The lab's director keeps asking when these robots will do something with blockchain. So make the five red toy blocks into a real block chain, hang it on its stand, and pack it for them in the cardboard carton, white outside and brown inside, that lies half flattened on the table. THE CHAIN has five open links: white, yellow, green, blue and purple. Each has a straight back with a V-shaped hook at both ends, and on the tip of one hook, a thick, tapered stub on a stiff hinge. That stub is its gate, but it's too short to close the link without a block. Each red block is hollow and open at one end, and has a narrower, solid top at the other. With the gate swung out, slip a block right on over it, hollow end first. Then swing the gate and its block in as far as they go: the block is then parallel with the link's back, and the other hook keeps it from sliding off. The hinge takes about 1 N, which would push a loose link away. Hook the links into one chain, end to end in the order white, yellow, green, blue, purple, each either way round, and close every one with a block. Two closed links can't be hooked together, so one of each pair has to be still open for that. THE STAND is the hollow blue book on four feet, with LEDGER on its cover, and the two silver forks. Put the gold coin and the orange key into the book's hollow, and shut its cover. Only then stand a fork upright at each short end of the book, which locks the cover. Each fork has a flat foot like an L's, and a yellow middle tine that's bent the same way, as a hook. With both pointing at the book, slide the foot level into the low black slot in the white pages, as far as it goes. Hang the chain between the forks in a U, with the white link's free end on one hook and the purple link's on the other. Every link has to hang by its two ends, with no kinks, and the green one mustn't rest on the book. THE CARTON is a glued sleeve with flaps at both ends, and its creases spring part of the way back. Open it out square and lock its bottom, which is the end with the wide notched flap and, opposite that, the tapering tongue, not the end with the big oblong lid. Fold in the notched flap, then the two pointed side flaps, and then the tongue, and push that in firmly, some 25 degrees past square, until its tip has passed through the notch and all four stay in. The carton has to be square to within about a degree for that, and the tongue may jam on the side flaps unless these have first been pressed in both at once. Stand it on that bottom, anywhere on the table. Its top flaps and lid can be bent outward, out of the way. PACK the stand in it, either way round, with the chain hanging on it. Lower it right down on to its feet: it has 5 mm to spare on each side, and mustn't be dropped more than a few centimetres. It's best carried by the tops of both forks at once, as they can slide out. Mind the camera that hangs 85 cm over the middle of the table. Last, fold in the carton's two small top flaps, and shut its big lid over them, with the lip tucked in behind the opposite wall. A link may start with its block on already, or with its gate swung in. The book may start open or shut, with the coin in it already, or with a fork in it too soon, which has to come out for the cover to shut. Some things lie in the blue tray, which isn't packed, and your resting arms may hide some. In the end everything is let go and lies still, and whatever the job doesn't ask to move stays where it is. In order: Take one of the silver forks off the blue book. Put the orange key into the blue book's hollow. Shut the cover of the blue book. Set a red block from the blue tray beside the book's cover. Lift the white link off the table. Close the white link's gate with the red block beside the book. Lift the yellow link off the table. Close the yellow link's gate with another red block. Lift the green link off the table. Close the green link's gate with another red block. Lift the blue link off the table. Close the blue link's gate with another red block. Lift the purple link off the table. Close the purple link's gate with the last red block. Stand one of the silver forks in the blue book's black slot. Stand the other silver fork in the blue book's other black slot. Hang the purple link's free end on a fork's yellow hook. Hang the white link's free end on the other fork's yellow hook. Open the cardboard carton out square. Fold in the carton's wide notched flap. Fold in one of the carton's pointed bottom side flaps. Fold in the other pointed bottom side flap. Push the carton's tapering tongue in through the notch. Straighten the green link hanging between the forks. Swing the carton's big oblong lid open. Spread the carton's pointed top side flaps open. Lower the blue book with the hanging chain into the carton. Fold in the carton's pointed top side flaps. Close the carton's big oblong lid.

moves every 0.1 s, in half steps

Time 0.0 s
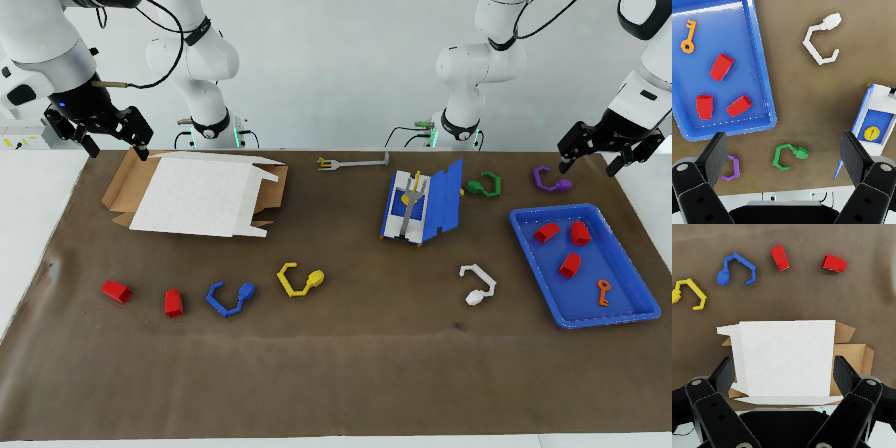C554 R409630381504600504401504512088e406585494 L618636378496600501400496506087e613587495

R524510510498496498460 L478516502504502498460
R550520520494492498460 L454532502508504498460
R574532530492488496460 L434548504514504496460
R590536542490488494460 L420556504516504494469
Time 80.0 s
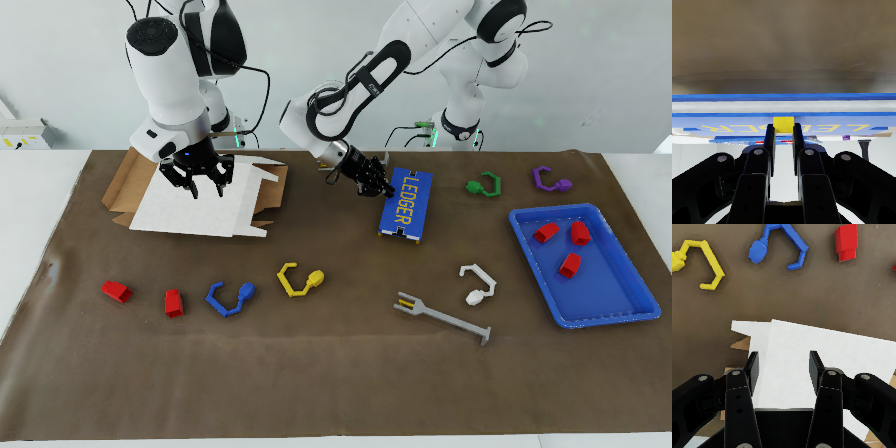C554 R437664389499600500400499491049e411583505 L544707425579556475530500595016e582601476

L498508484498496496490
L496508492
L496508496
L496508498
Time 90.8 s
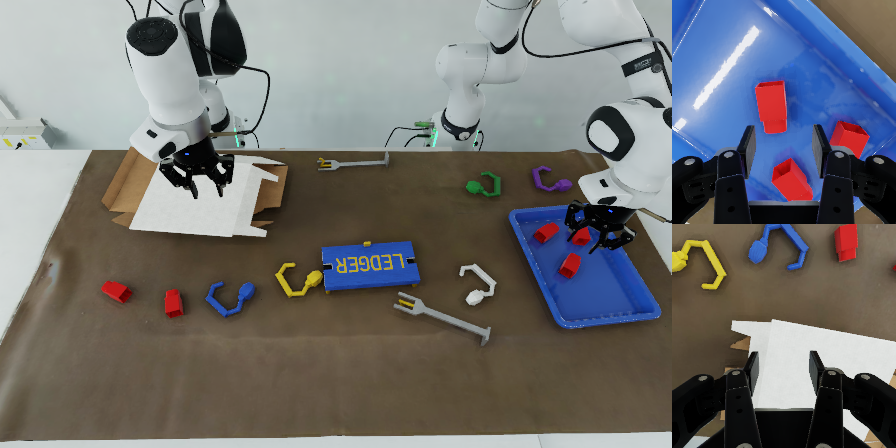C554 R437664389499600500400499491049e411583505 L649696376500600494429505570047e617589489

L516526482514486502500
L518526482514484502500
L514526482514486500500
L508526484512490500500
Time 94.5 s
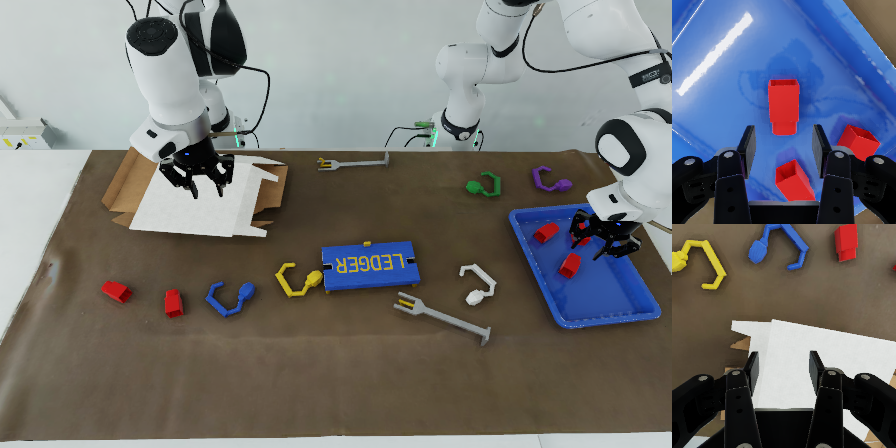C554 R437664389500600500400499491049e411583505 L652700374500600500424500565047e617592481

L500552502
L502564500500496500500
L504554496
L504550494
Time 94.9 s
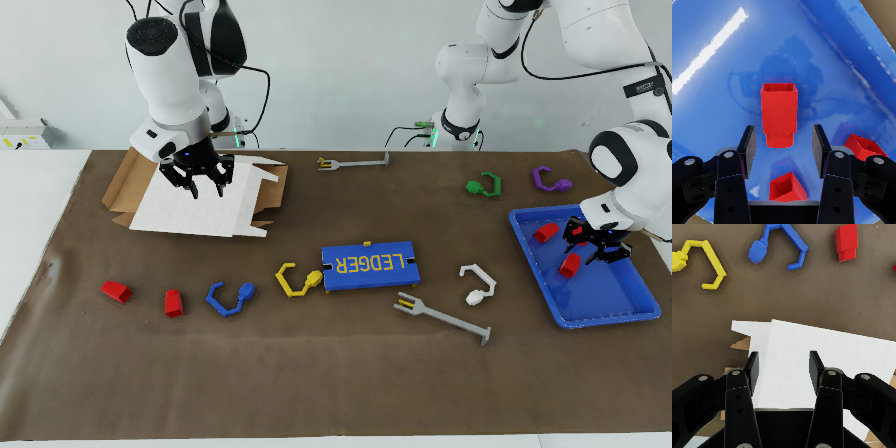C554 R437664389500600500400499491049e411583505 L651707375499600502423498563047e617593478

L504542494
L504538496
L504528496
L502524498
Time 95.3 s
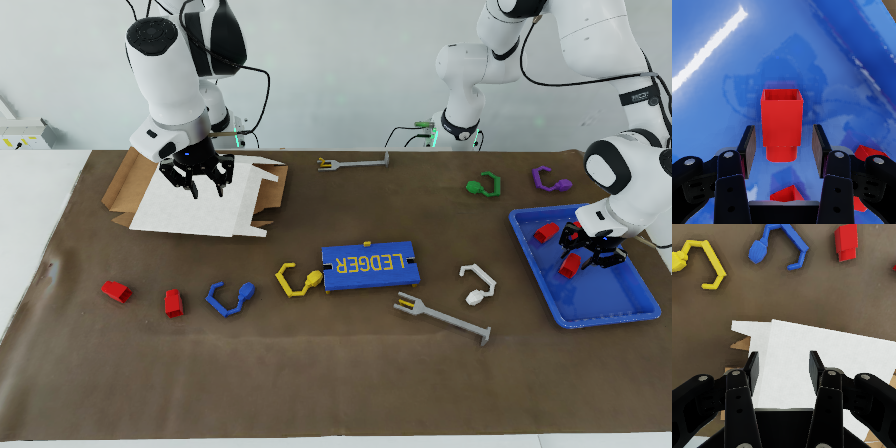C554 R437664389500600500400499491049e411583505 L652712374499600503422498563047e617595475

L502522496
L502524498
L502522498
L502524496
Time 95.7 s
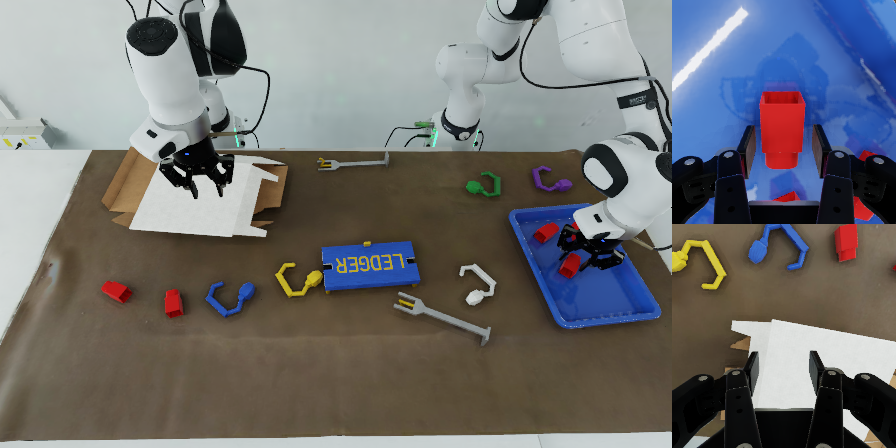C554 R437664389500600500400499491049e411583505 L652714375499600503422498562047e617595474

L500524496
L500520496
L500516496
L500512496
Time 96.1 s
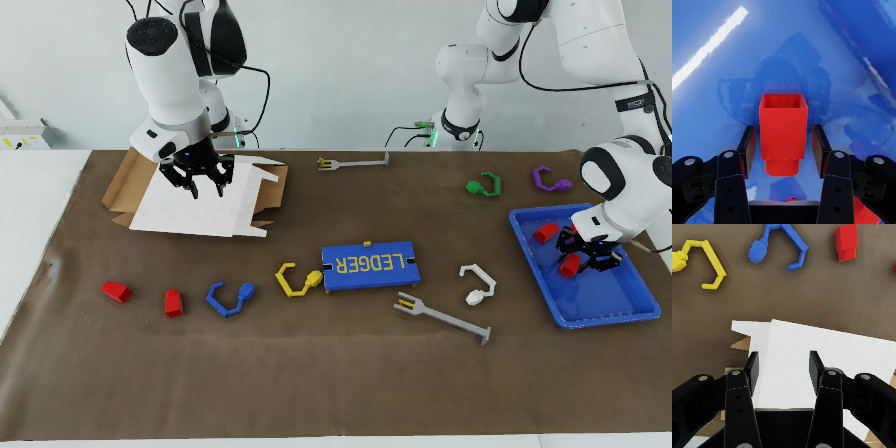C554 R437664389500600500400499491049e411583505 L652716374500600502422498562047e617596473

L500508496
L498506498
hold
hold
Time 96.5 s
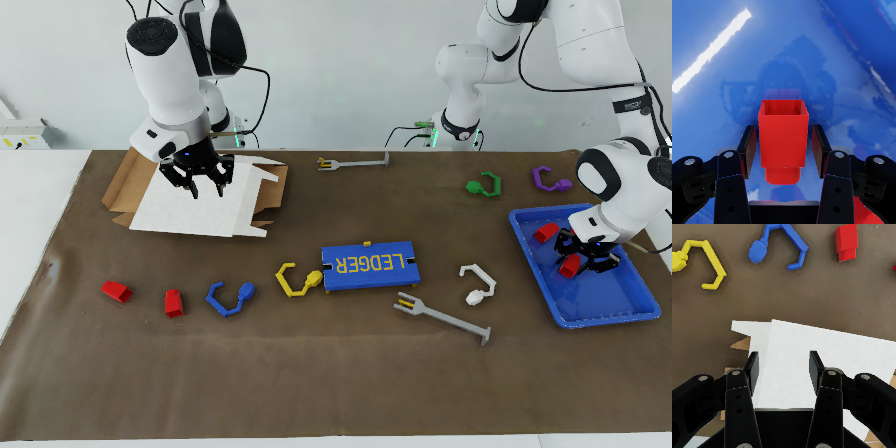C554 R437664389500600500400499491049e411583505 L651717374500600501422500562047e617596473

hold
L504496502
L504496502
L500496502
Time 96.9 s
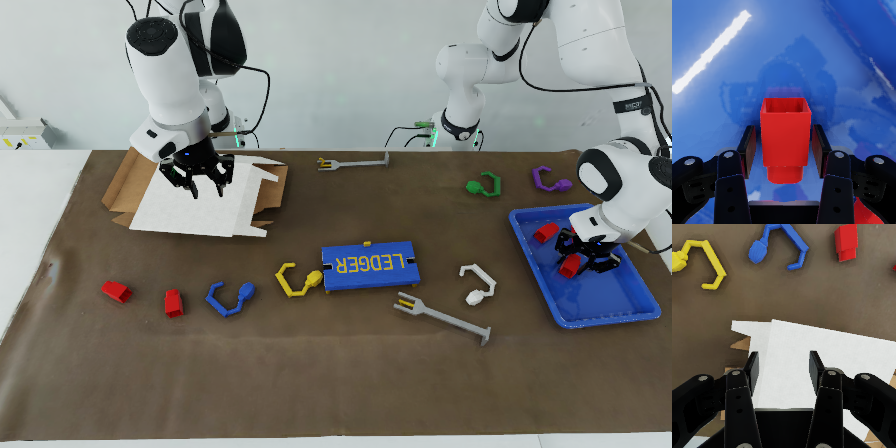C554 R437664389500600500400499491049e411583505 L652717374500600501422500563047e617596473

L498496500
L496496500
L496496500
L498496500
L498496500
L498496500
L498496500
L498496500
L498496500
L500496502
L500496502
L500496502
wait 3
L500498502500498500460
L500500502500498500460
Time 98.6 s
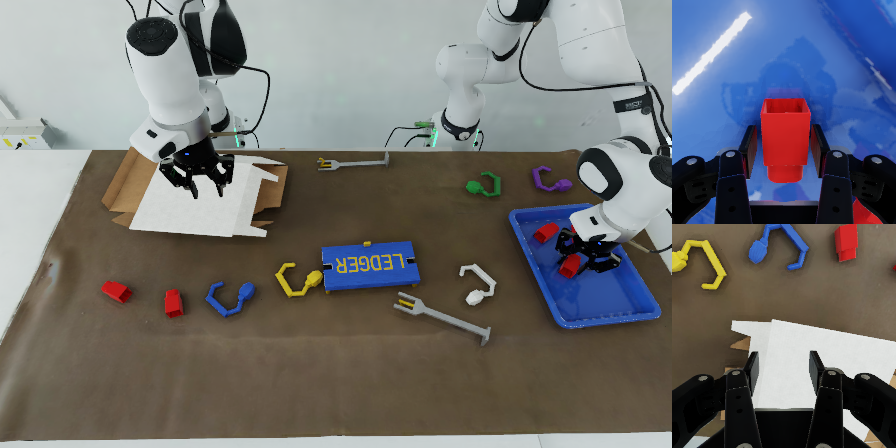C554 R437664389500600500400499491049e411583505 L652717374500600500423500563038e617596474

L500500502500498500460
L500502504500498500468
L500502504500498500468
L500502504500498500468
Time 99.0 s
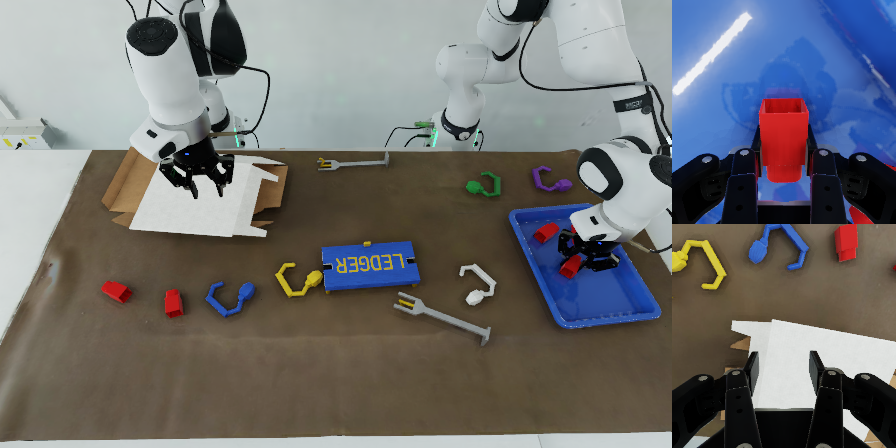C554 R437664389500600500400499491049e411583505 L652717374500600500423500563031e617595474

hold
L500502504
hold
hold
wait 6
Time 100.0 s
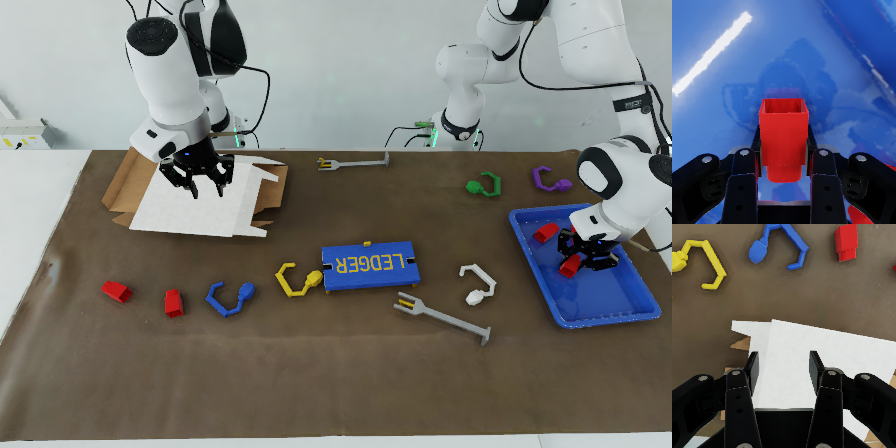C554 R437664389500600500400499491049e411583505 L652717374500600500422500563031e617595474

L500486500
L500470500
L496440502
L492412504
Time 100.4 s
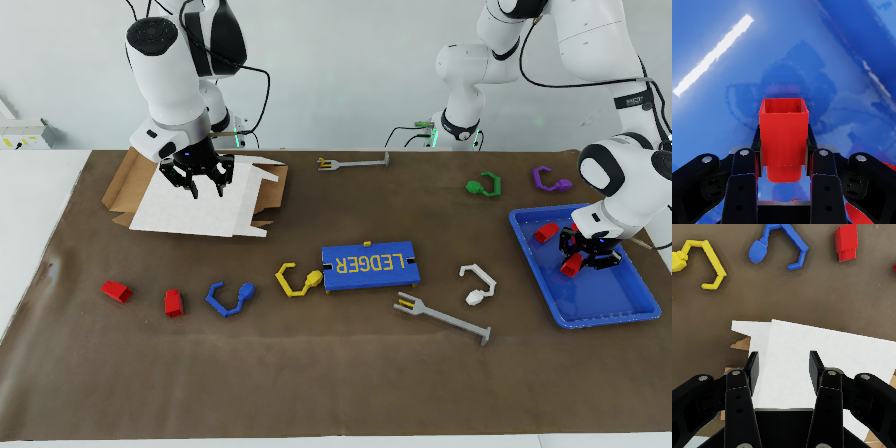C554 R437664389500600500400499491049e411583505 L651713374499600498422500562031e617594476

L474394514504496500490
L458384522504494498490
L440400526506492496490
L426418530506492496490
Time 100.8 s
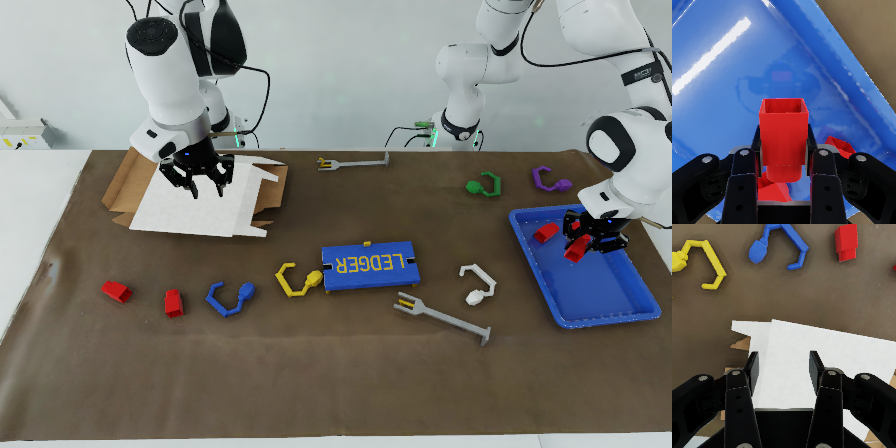C554 R437664389500600500400499491049e411583505 L645698376497600498419499558031e616590485

L424438534506492496490
L422452538504492496490
L422458542504492496490
L422456544504490494490
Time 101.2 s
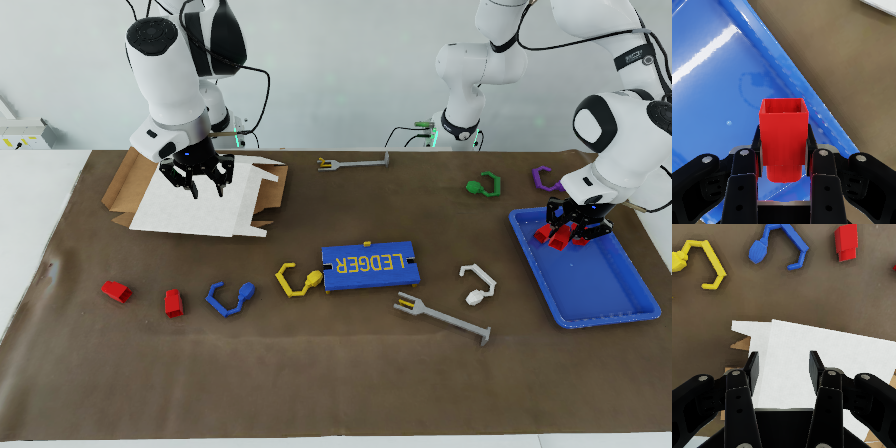C554 R437664389500600500400499491049e411583505 L633691380497600499416498554031e615587493

L444466536504494494490
L444462536504494494490
L442462538504492496490
L432458540504490494490
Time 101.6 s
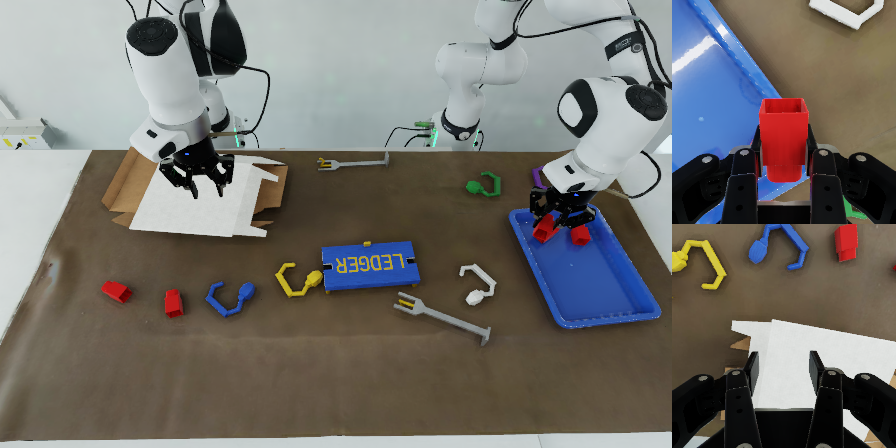C554 R437664389500600500400500491049e411583505 L623686384496600499413497549031e615586499

L450464532504494494490
L446462534502494494490
L442462534502492494490
L430460538504490494490
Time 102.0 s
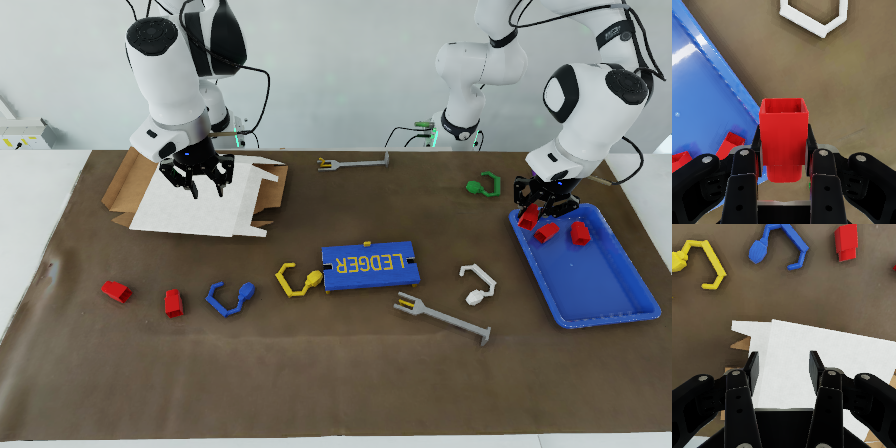C554 R437664389500600500400500491049e411583505 L613682388496600499411497545031e614585505

L420466538504488494490
L416472536502488494490
L420478534502490494490
L418490532502490494490
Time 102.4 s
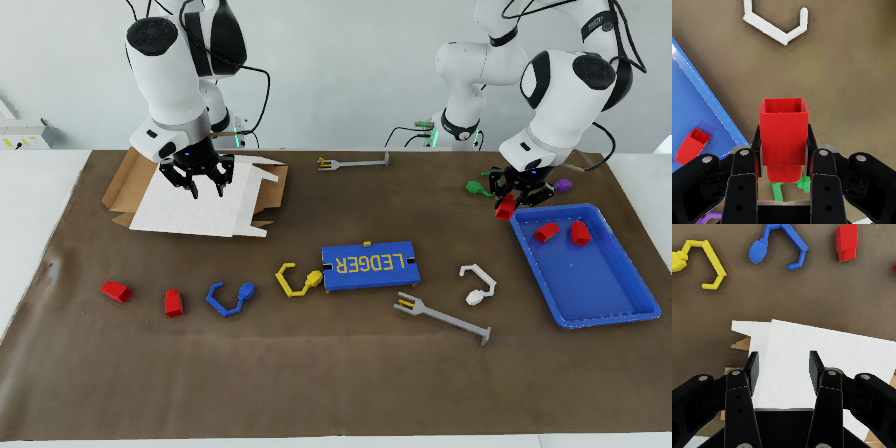C554 R437664389500600500400500491049e411583505 L599679392496600499408497539031e613585509

L418500528502488494490
L414508524502488494490
L412514520502488496490
L410518514500488496490
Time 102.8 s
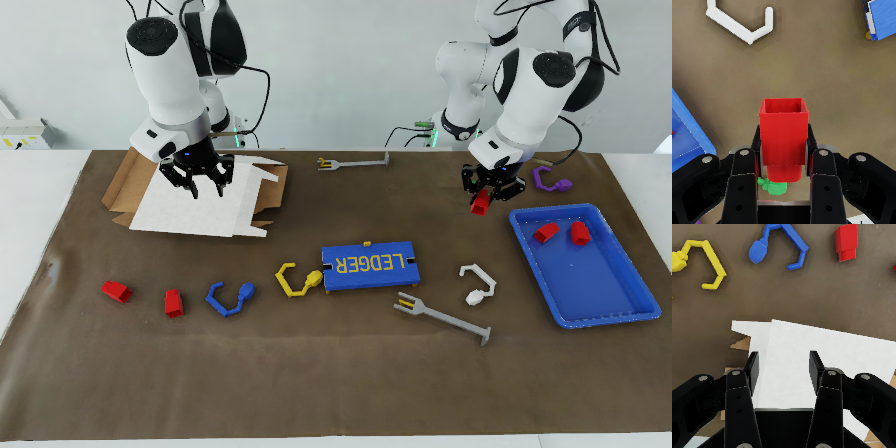C554 R437664389500600500400500491049e411583505 L586680396498600500405498532031e612584510

L410522510500488498490
L434516502500492498490
L430520500500492500490
L424524496500490500490
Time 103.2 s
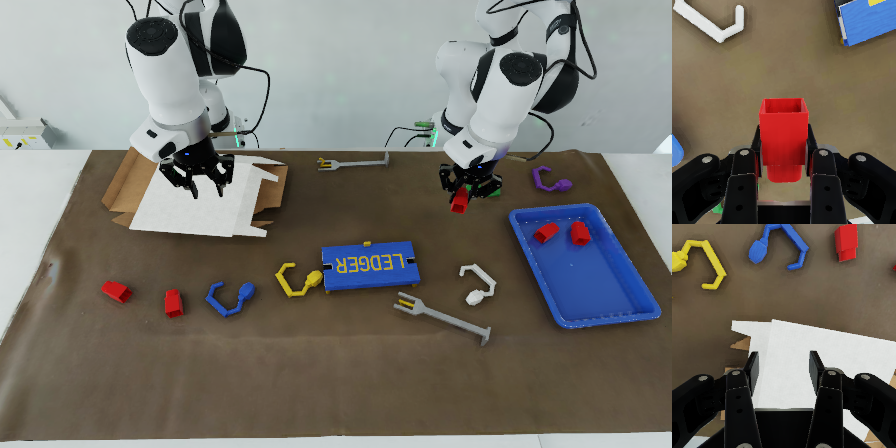C554 R437664389500600500400500491049e411583505 L575683399498600499404498527031e610585510

L408530496500488500490
L424526494502492500490
L420528492502492500490
L416528492502492500490
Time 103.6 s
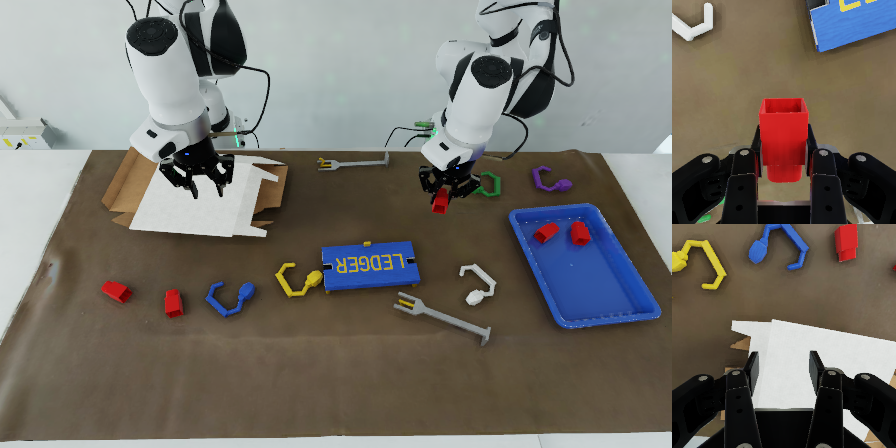C554 R437664389500600500400500491049e411583505 L565686401499600499402499522031e609585509

L404530492502490502490
L420524490502492502490
L416524488502492502490
L410524488502490500490
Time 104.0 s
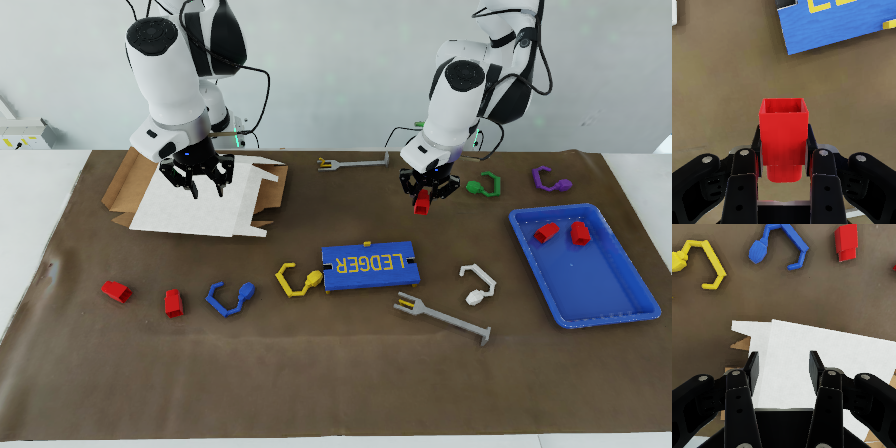C554 R437664389500600500400500491049e411583505 L555689403498600498402498517031e606585506

L396526488502488500490
L412522486504492500490
L410526486504492500490
L410526484502492500490
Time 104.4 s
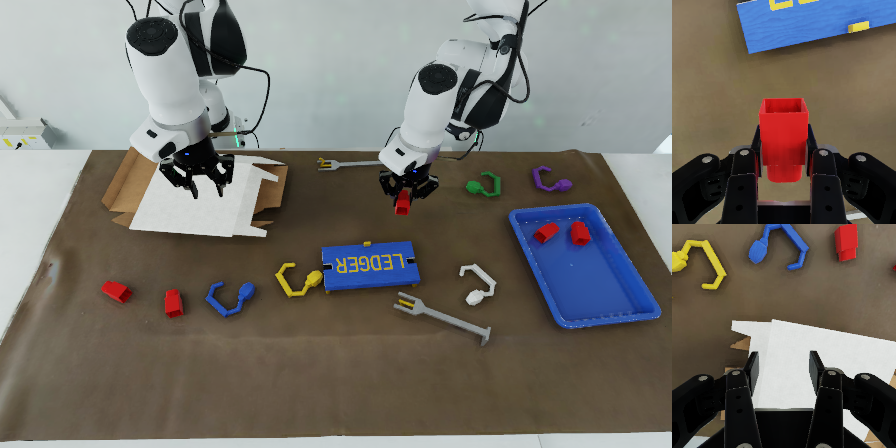C554 R437664389500600500400500491049e411583505 L544692405498600499401498512031e604586503

L398530486502490500490
L416524484502492500490
L412526484502492498490
L410528484502492498490
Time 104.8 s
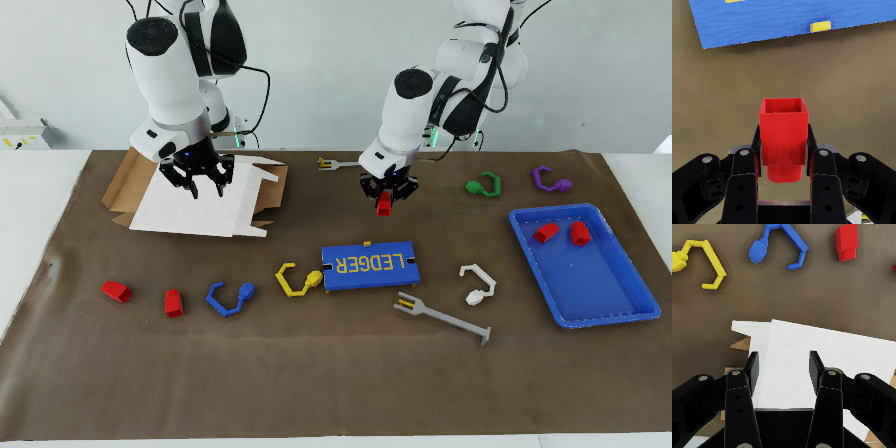C554 R437664389500600500400500491049e411583505 L533695407496600500400496506031e600587498

L400530486500490498490
L418526482500494498490
L414528484500494496490
L410530482500492496490
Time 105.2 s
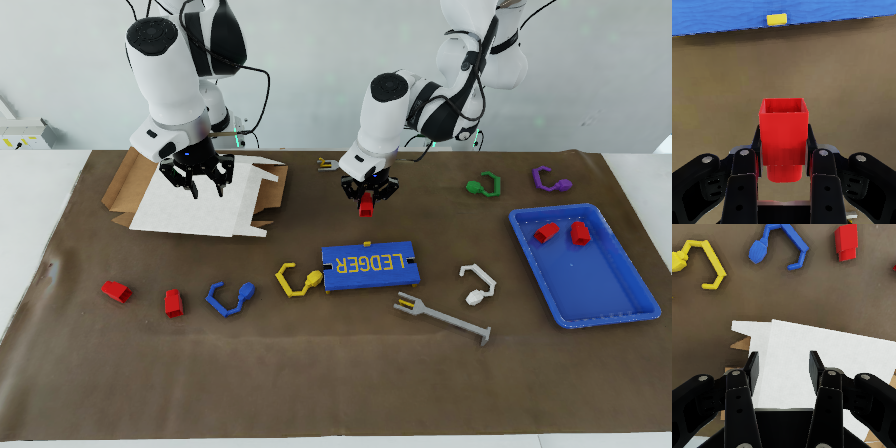C554 R437664389500600500400500491049e411583505 L522698408496600500400496501031e597589494

L398532484500490496490
L416528482500494498490
L414534484500494498490
L412538482500492498490
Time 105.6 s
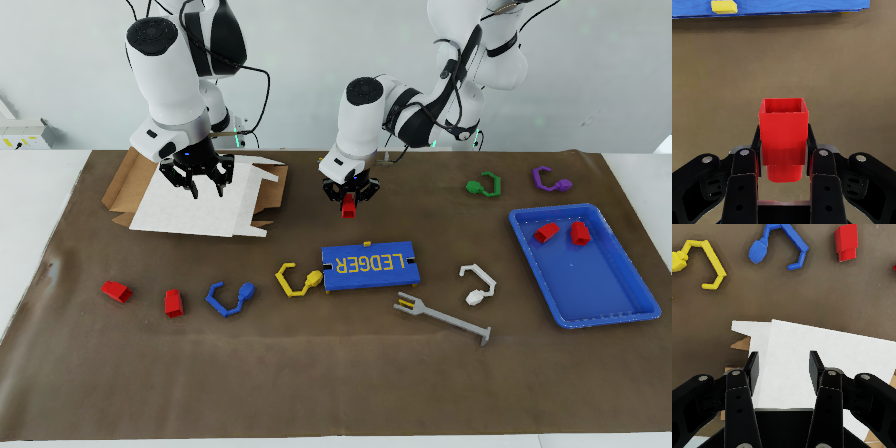C554 R437664389500600500400500491049e411583505 L511702410496600500400496496031e592591489

L410540484498492496490
L418548484498494496490
L432554482
L448554478500496498490
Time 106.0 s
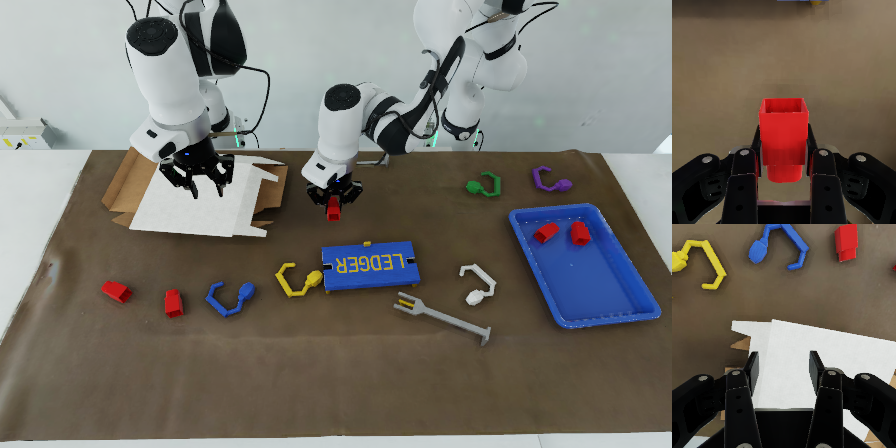C554 R437664389500600500400500491049e411583505 L502707411496600500400496492031e588594484

L462544476
L470538476
L476534478
L478532480
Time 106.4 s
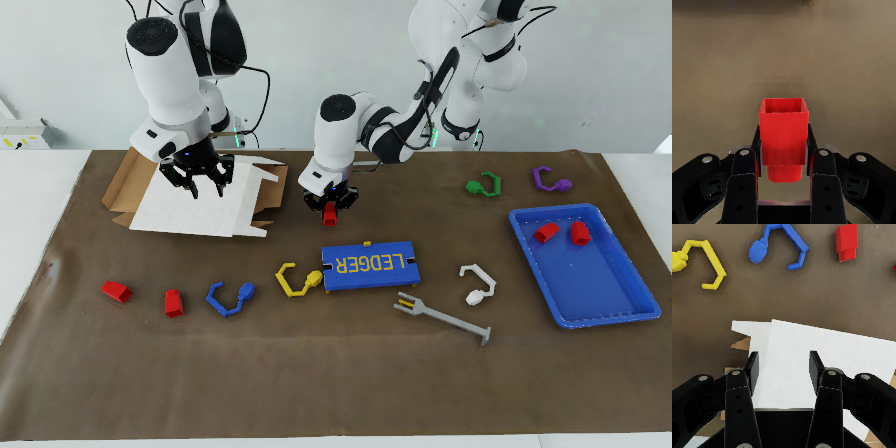C554 R437664389500600500400500491049e411583505 L500711410496600500401496491031e586596481

L478530480
L480528480
L480530480
L482530480
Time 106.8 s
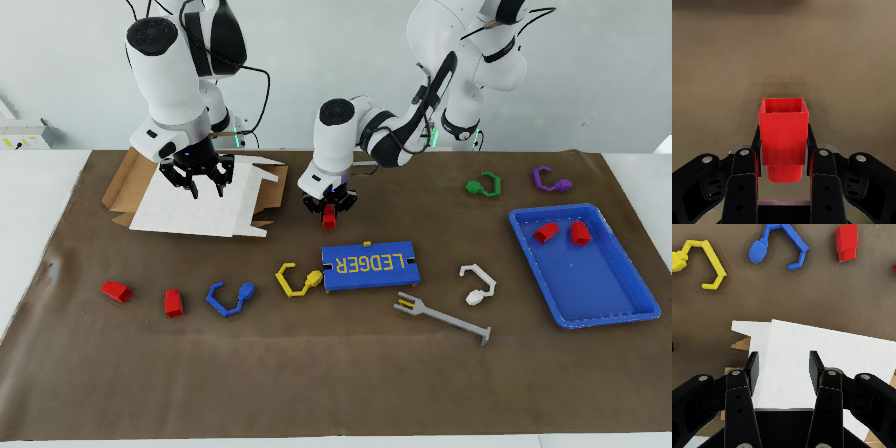C554 R437664389500600500400500491049e411583505 L500714410496600501401496491031e585597480

L482528482
L482524482
L484520482
L484516482
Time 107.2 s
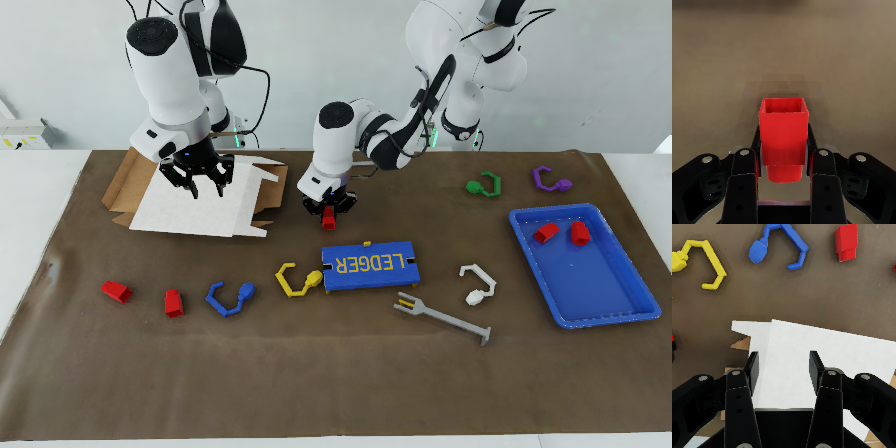C554 R437664389500600500400500491049e411583505 L500715410496600501401496491031e584598479

L484514482
L484514482
L484514482
L484514484
L488512486
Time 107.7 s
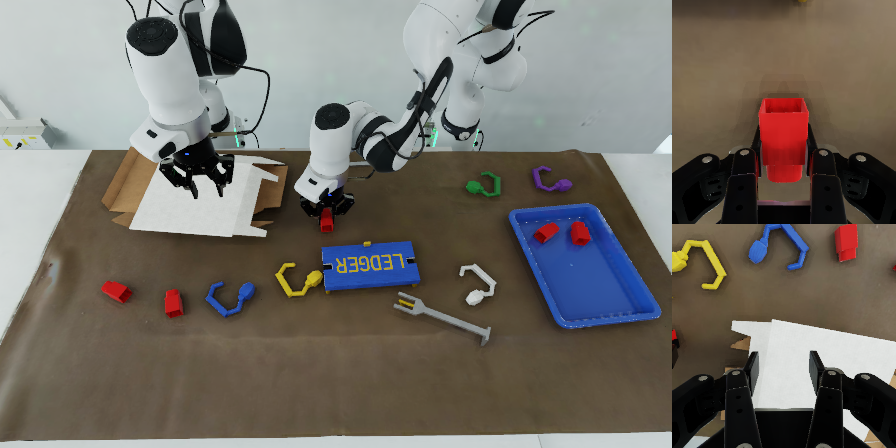C554 R437664389500600500400500491049e411583505 L498717409497600500400497491031e583599478

L494508490
L500502494
L504496498
L506492502
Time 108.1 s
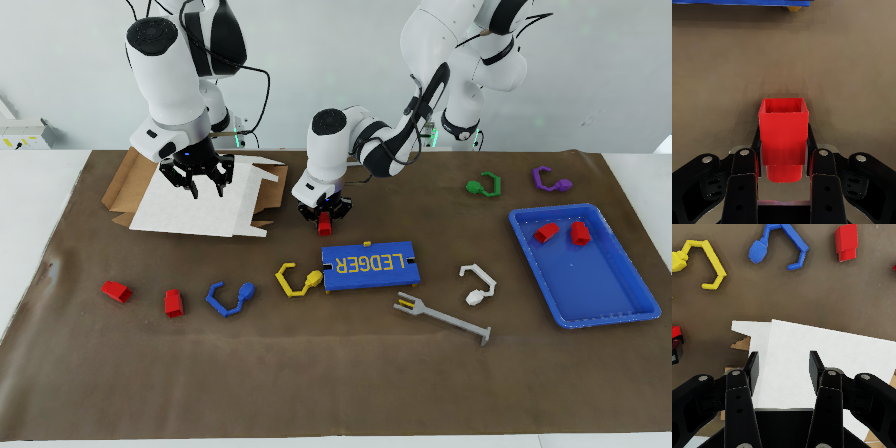C554 R437664389500600500400500491049e411583505 L497718407497600499400497491031e582600477

L506492504
L506494504
L506494506
L506494506
L506494506
L506494504
L508494504
L508494504
L508494504
L506494504
L506494504
L506494504
L506494504
L506494504
L506494504
L506494504
